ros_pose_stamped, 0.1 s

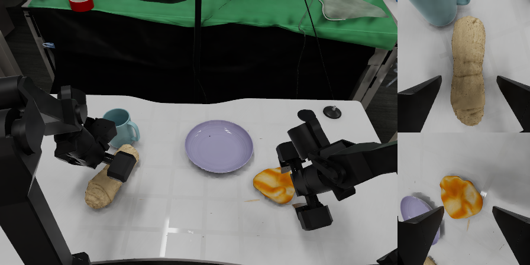R 259 -161 64, 41 7 -91, -89 -19 -42, 75. L 337 279 69, 24 -14 -96, -43 -90 2, 86. Camera -106 77 668, 68 -4 -73, -6 -100 0
right_pose: {position: {x: 0.2593, y: -0.1613, z: 0.0639}, orientation: {x: -0.757, y: 0.617, z: -0.139, w: 0.162}}
right_gripper: {position: 0.0746}
left_pose: {position: {x: 0.3374, y: 0.2786, z: 0.0687}, orientation: {x: 0.966, y: -0.219, z: 0.133, w: 0.041}}
left_gripper: {position: 0.0858}

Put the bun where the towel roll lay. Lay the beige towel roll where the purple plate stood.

right_pose: {position: {x: 0.2696, y: -0.1586, z: 0.0432}, orientation: {x: -0.751, y: 0.624, z: -0.138, w: 0.165}}
right_gripper: {position: 0.0765}
left_pose: {position: {x: 0.3466, y: 0.2742, z: 0.0360}, orientation: {x: 0.966, y: -0.218, z: 0.132, w: 0.041}}
left_gripper: {position: 0.0860}
